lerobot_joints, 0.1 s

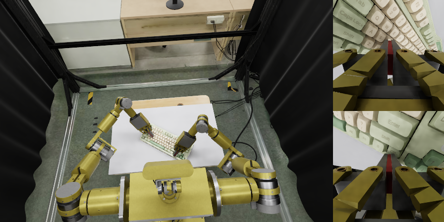R joints -66 92 -138 103 51 -102 -101, 311 -58 45, -29 49 -82, -27 -87 -42, 0. L joints -139 -94 133 -58 -64 94 -50, 460 95 57, -32 -47 -82, 21 -88 43, 0. Camera -102 0 1312, 51 -2 -86, -7 -100 -2
{"right_j1.pos": -65.6, "right_j2.pos": 92.4, "right_j3.pos": -138.1, "right_j4.pos": 103.2, "right_j5.pos": 50.8, "right_j6.pos": -102.2, "right_j7.pos": -101.0, "right_grip.pos": 0, "left_j1.pos": -139.4, "left_j2.pos": -94.4, "left_j3.pos": 133.1, "left_j4.pos": -57.6, "left_j5.pos": -64.2, "left_j6.pos": 94.5, "left_j7.pos": -50.2, "left_grip.pos": 0}

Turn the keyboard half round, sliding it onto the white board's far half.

{"right_j1.pos": -64.2, "right_j2.pos": 92.9, "right_j3.pos": -137.9, "right_j4.pos": 104.4, "right_j5.pos": 51.8, "right_j6.pos": -104.0, "right_j7.pos": -99.0, "right_grip.pos": 0, "left_j1.pos": -139.8, "left_j2.pos": -94.7, "left_j3.pos": 134.1, "left_j4.pos": -59.5, "left_j5.pos": -64.2, "left_j6.pos": 96.0, "left_j7.pos": -50.5, "left_grip.pos": 0}
